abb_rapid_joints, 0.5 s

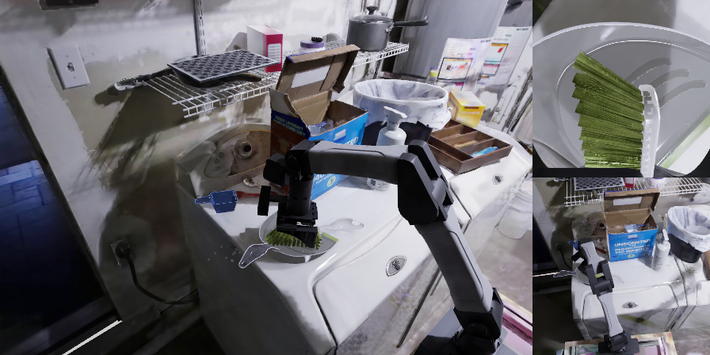R joints 15 129 114 -74 -2 -32, 392 89 25, 0 3 -100, 73 -68 -3, 57. Camera 17 535 610, 65 -50 -57, -61 -79 1
MoveAbsJ [15.2,129.0,113.6,-74.3,-2.0,-32.1], vmax, fine, tool0;
g_MoveTo 56.7;

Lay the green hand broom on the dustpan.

MoveAbsJ [14.6,128.8,111.2,-70.9,-1.2,-31.7], vmax, fine, tool0;
g_MoveTo 16.2;
